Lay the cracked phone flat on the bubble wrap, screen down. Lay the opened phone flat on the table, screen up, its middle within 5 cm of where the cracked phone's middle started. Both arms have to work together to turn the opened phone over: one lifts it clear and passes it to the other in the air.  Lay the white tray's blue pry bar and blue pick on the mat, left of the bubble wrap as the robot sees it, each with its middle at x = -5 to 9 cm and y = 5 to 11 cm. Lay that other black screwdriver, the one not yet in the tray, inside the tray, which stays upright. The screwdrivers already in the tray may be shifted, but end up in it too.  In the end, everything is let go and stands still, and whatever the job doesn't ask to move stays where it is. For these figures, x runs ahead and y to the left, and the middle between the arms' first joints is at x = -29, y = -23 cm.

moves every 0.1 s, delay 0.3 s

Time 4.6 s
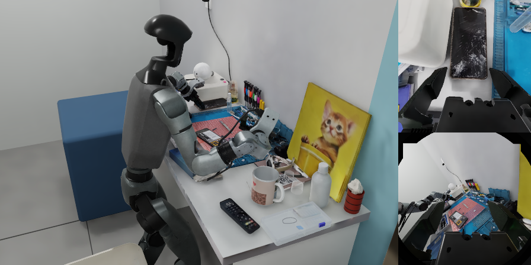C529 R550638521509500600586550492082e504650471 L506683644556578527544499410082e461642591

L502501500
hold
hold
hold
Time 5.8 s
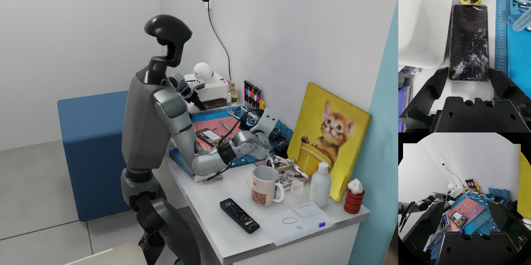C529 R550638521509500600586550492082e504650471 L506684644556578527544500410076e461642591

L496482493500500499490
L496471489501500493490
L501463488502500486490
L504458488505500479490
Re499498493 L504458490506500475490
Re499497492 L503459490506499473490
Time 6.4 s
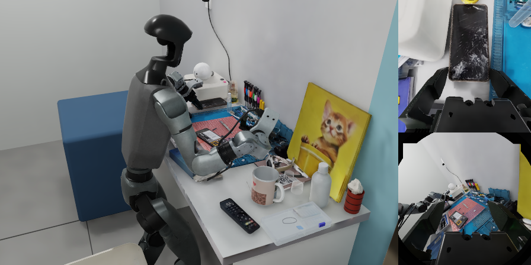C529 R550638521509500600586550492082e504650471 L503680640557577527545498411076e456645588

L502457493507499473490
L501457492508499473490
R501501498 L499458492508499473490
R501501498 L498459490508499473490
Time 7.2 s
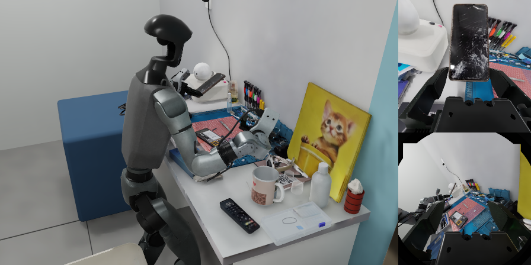C529 R550638521509499600586550492082e504649471 L503658632589529534541478412076e450656574

R488491537505494505500 L498462485507500476490
R487491539505493506500 L504466479503504481490
R486492540505494506500 L509471473500507485490
R486492540505494506500 L515476466496511489490
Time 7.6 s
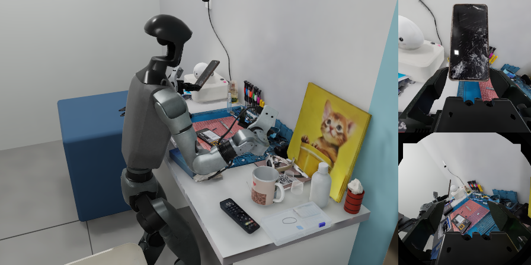C529 R548637530506495600584554497082e505650475 L502649628593505536536472411076e451659569

R486491540505493506500 L519480462493512491490
R487491540505493506500 L520481461492513492490
R487493540505493506500 L521483459492514493490
R486493541505493506500 L522483459492515493490
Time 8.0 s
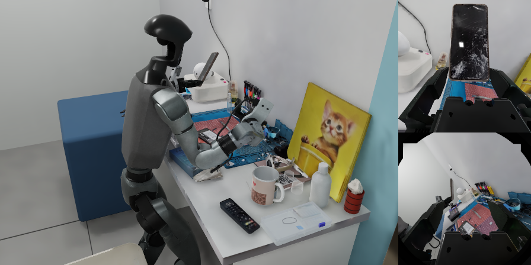C529 R544633543500488599580560507082e506651485 L505642619596494528524463410076e454660565

R487493541505494505500 L522483458492515493490
R487493541504494505500 L522483458492515492490
R488493541504494505500 L521484457491515493490
R488494538504494505500 L519485461491515493490
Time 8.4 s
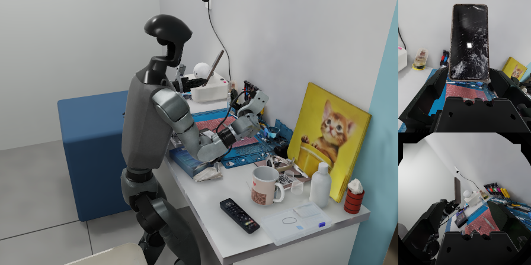C529 R540630557494480598574565518082e506650494 L512637607598489516509452413076e459661562

R489495533504494505500 L517486464492514493490
R491497522503496503500 L511490475495510495490
R492497518503495503500 L508491479495511494490e500500498
R492496517504494503500 L508490480494512493490e498500501
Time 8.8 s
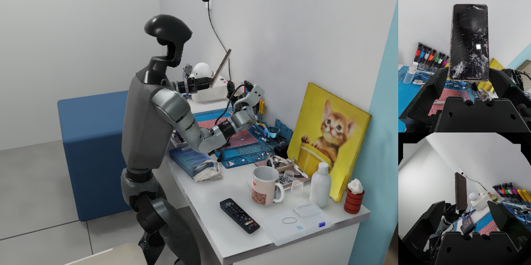C529 R537628569490473596567569526082e506648502 L518633595599484503493441419076e464661560

R492496513503495502500 L506491483495511493490
R493497511504495503500 L506491486494510493490
R492496511505494503500 L505492486493512493490
R493496510504495502500 L504493488494510494490
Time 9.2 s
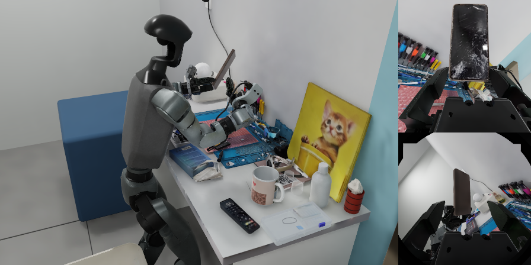C529 R536628574488469594563571531082e506646505 L521632590598480495483436425076e465661559

R494496509505495503500 L503493488494511493490
R493495509505494503500 L503492488493512492490e494500505
R493495508504495503500 L503492489495510493490e491500505
R493495507505495503500 L503491489494511493490
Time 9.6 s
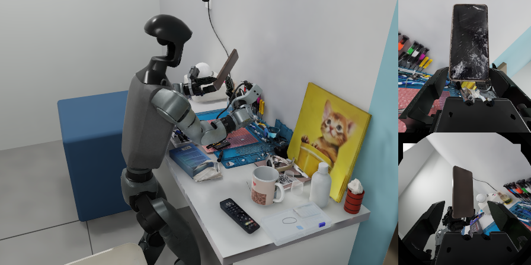C529 R536628576486465592558572537082e507645507 L522631588596475488474432432076e465661560

R493494508506494504500 L503490489493512492490
R494494507505494503500 L502492491494510493490
R494495507504495503500 L501492490494509493490
R493495506504495502500 L502492490494509493490
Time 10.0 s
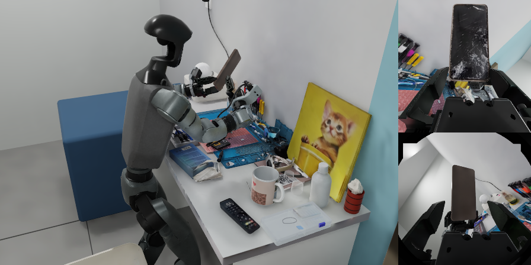C529 R535627578484459590553573543082e508643508 L523631587593469481464428440076e464661562

R494495505504496501500 L501492491495508494490e495500503
R494495504503497500500 L500494492497506496490e493500503
R496495503 L499493495500503496490
R495495502 L500493495500502496490
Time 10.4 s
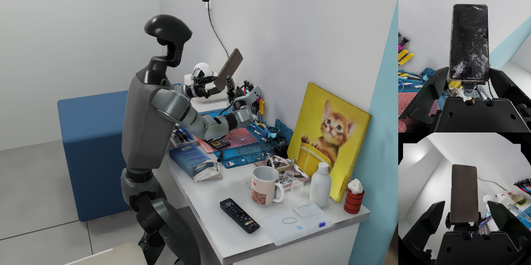C529 R534627580482455588548574548082e509641510 L524630585590464475457426449076e464660563

R495495503 L499494496500502496490
R495495502 L499494496499502497490
R496495502 L499495497499501497490
R497498501 L499497498
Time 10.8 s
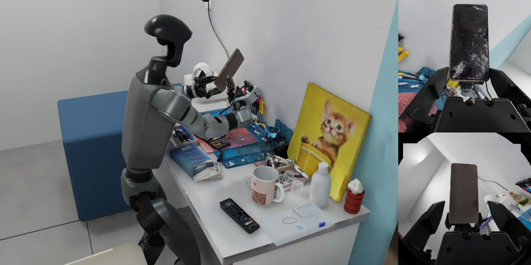C529 R534626580482454587548573549082e510640510 L524630584589463474455427449076e463660563

R498498501
R499499501
hold
hold
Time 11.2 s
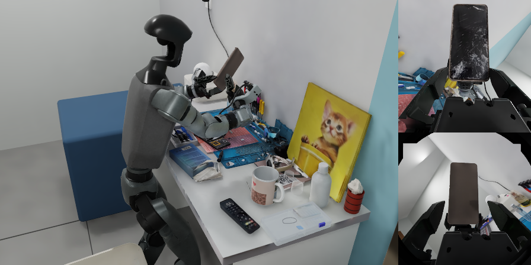C529 R534626581481454587548572549082e510640510 L524629584588461473453427450076e463661563

hold
hold
R497499502
R494498504
